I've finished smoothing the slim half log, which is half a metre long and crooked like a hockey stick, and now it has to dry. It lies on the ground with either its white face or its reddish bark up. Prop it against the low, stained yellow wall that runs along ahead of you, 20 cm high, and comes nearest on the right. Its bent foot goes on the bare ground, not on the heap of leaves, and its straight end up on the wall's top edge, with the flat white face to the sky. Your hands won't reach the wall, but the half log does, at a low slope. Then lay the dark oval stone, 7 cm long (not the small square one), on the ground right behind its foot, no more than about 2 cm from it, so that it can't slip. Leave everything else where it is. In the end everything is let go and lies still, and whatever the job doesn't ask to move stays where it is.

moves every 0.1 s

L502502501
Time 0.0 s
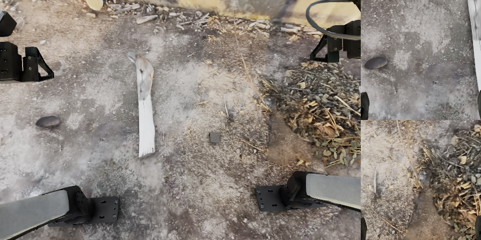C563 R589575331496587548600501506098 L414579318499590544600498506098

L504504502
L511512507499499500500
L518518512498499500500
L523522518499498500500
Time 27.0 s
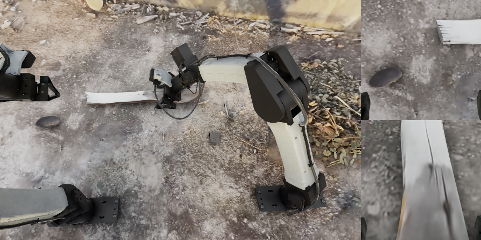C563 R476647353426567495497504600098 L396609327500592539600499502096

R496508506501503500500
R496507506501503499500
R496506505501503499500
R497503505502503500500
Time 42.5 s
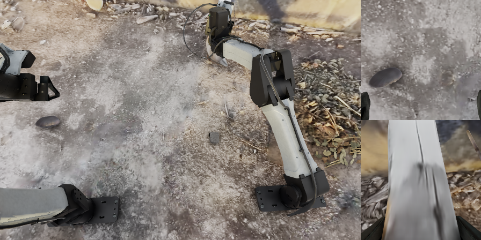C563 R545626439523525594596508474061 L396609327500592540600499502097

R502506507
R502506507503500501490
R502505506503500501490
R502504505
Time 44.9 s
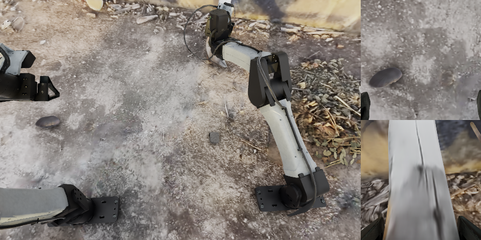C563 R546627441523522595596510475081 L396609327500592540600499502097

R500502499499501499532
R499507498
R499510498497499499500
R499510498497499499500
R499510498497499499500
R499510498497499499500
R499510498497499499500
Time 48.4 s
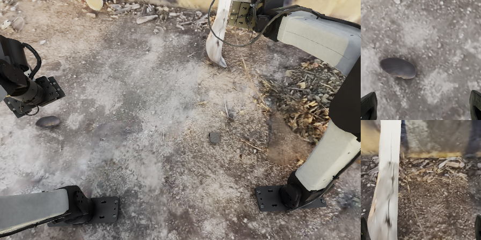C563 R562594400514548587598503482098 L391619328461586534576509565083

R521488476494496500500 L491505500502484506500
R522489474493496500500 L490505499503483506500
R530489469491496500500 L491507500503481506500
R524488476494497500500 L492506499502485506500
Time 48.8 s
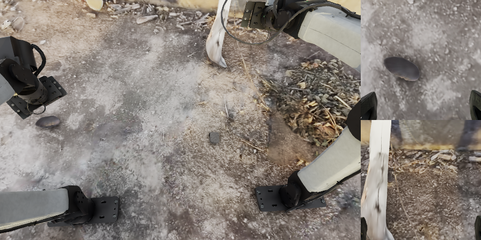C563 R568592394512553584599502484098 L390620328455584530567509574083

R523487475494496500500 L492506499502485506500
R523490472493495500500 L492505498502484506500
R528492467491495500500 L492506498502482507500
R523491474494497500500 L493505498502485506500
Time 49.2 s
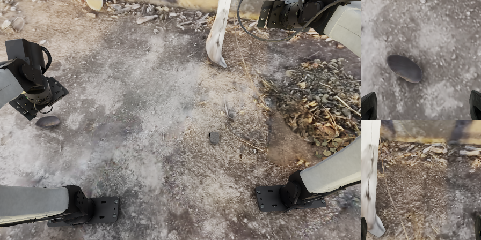C563 R579588386510559580599502486098 L389624328449582524555510583083

R521490474494496500500 L492503498502484507500
R521492472492495500500 L491502498503482508500
R522492471492495501500 L492503499502481508500
R524488472493496500500 L491503499503478508500
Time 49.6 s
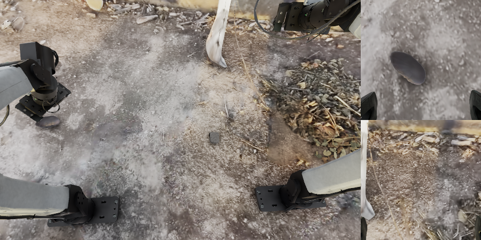C563 R587587378508565575599501488098 L388627328443581517541511590083

R519484475495496500500 L489501499504475509500
R509484484498496500500 L491498497503480508500
R505485488500497500500 L491500496502479509500
R503486491500497501500 L491500495502478510500
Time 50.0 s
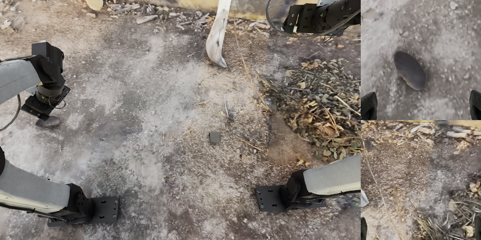C563 R591586374507569572600500491098 L386629329438578507522508597083

R504485493 L490503496502474510500
R505484494 L491505493502473510500
R503484496 L491504492502472511500
R501485497503499500500 L492502490501474511500
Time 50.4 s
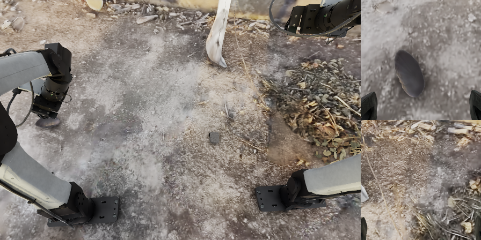C563 R592586372505571570600500492098 L384632331434575496500505600083

R501484498504500500500 L494499490500480510500
R501484498504500500500 L494499489499481509500
R502484498504500500500 L494498489499482509500
R501484499504500500500 L494498491498485509500
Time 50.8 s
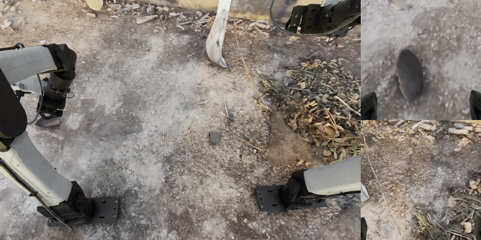C563 R592586372505570571600501492098 L382634331433572484477500597083

R501486499503500500500 L495499489497487508500
R501490500 L495498489496488507500
R501496500 L495496491495491507500
L496496491495493506500
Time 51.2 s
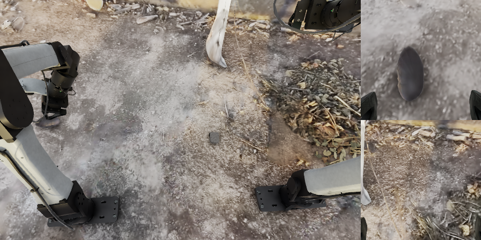C563 R592582372505568573600501492098 L382636331433571478466497594083

R500502500 L497495489494496506500
L497495490494497505500
L497494491494499505500
L496495492493500505500
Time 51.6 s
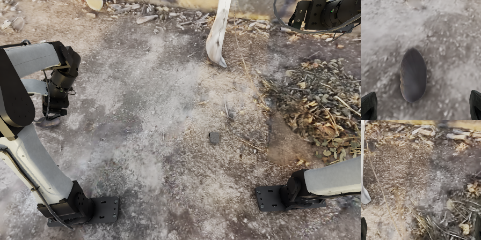C563 R592582372505569573600501492098 L381636330433570475463497593083

L497496493494500504500
L498497495495500503500
L499498497
L500498498
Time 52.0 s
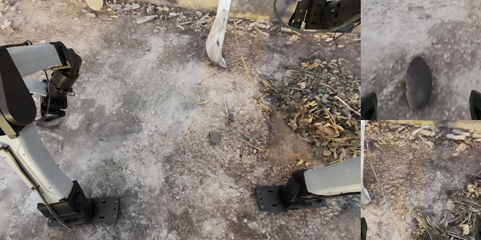C563 R592582372505569573600501492098 L381635328431566472463501593083

hold
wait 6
L499503500
L498505500
L494513498501498499500
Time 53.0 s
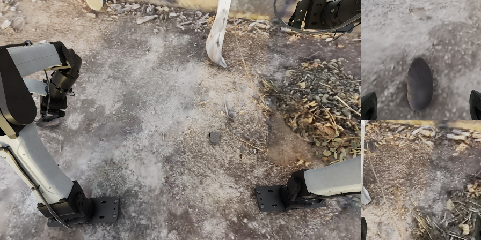C563 R592582372505569573600501492098 L380635328430566472463500593083

L491520496501497499500
L487528492500496499500
L486532489499495499500
L488531491500496499500
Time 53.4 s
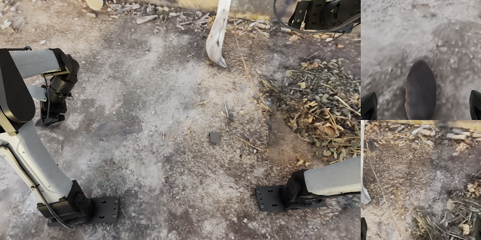C563 R592582372505569572600501492098 L377641326432566468458500591083

L492522495
L494518497
L494516497
L494517496
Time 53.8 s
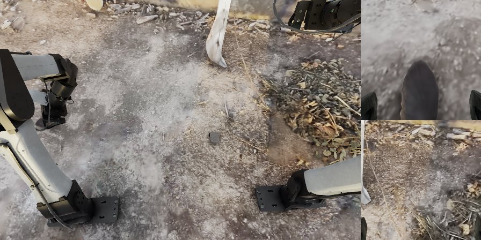C563 R592582372505569572600501492098 L375645325432566469457499590083

L494517495499499499500
L495516495
L495515495
L495514495
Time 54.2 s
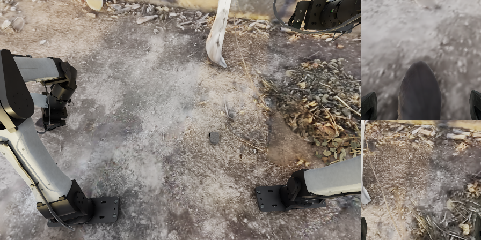C563 R592582372505569572600501492098 L373648325432566468456499590083

L496512495
L497511495
L498509496
L498508496
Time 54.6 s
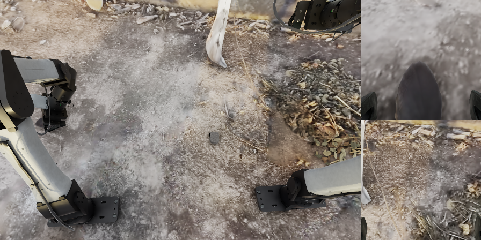C563 R592582372505569572600501492098 L373649325433567468456498590083

L499508495
L499507495
L499507495
L499507495
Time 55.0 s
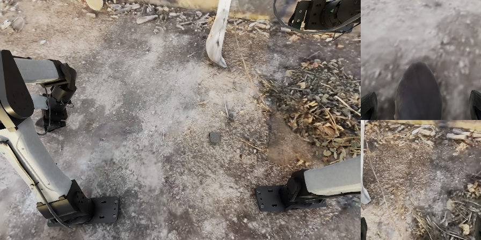C563 R592582372505569572600501492098 L373650325433567468456499590083

L499506496
L499504497
L500501499
hold
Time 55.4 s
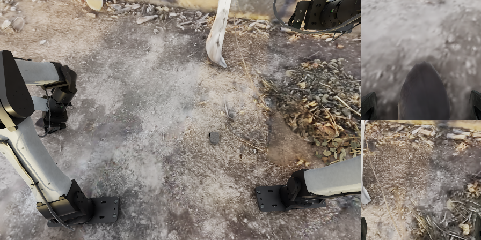C563 R592582372505569572600501492098 L372651323433567467456500590083

hold
hold
L500499500500500500460
L500499500500500500460
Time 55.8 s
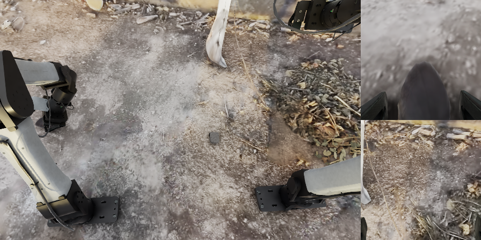C563 R592582372505569572600501492098 L372651323433567467456500590054

L500499500500500500460
L500499500500500500460
L500499500500500500462
L500499500500500500463
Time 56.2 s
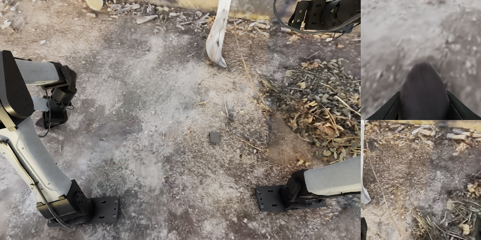C563 R592582372505569572600501492098 L372651323433567467456500590037

L500499500500500500463
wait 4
L500496500
L500493500
L505482502500503500490
L510472504500505500490
L522461510501510500490
L532454515502515500490
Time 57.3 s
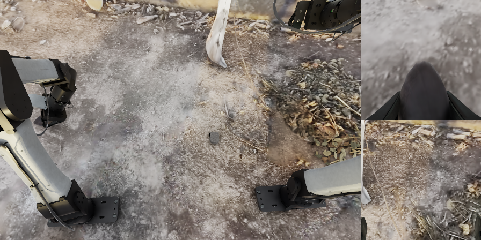C563 R592582372505569572600501492098 L375646324432567470460501592037

L541460518501520500490
L544471516500521500490
L537483510498518500490
L536490510499517501490
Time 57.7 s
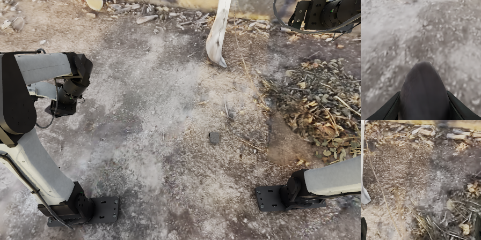C563 R592582372505569572600501492098 L388638330427567485481501598037

L537491513500518501490
L533491514502517501490
L535490518504518501490
L536490519505518501490
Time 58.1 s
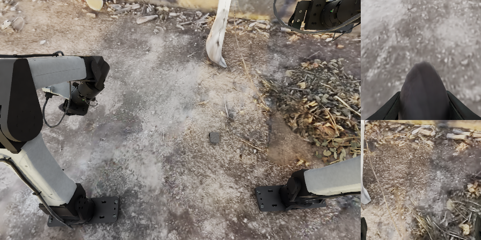C563 R592582372505569572600501492098 L400639332426567496499504600037

L533490518504517501490
L537490520505518501490
L538490521505519501490
L534490519505517501490
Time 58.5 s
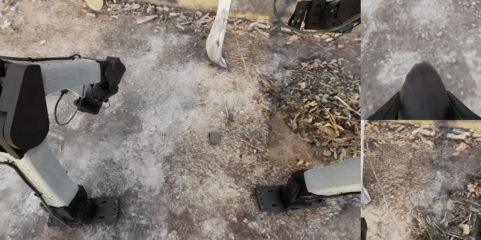C563 R592582372505569572600501492098 L412639337427568510518505598037

L536490520505518500490
L538489521505519500490
L535489519505517500490
L539489520505518500490
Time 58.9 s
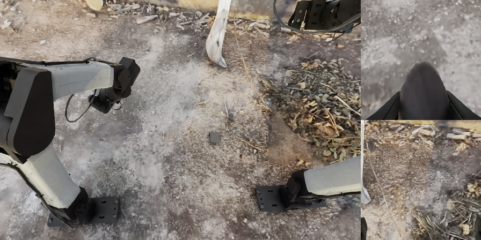C563 R592582372505569572600501492098 L423639341430568523536505593037

L540490521506519499490
L537490520506517499490
L540490521506519499490
L543489522506520498490
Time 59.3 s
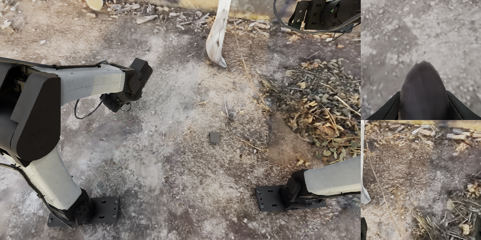C563 R592582372505569572600501492098 L432639344434568533550506587037

L539489521505518498490
L543490522505519498490
L546490523505520497490
L544490522505518496490
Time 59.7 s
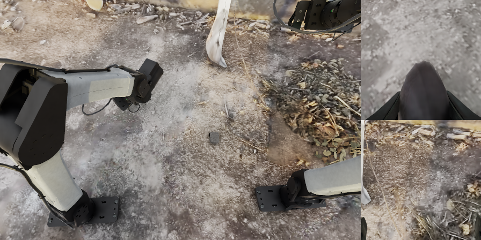C563 R592582372505569572600501492098 L444639348442567546567507574037

L548491524505519496490
L550491526505520495490
L547491526506518495490
L551493527505520495490
